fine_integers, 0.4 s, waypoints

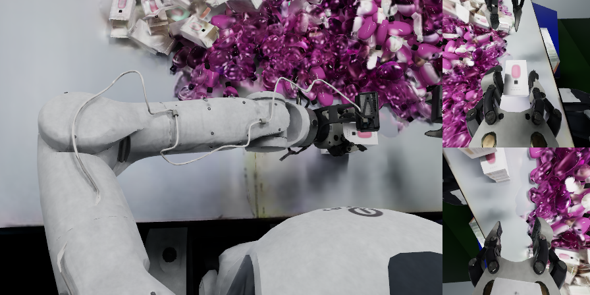R 315 -362 164, 6 33 -94, 98 -18 0, 65. L 283 -190 163, -1 -94 -34, -100 1 0, 51. Camera 147 212 852, 15 -15 -98, -3 -99 14
31545,-36179,16403,-22250,-18575,-3864,6548,28270,-18963,16330,14502,-14681,10196,5073

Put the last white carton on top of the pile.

31522,-36169,16392,-22227,-18574,-3842,6498,28559,-20418,15615,14541,-14654,10208,4806
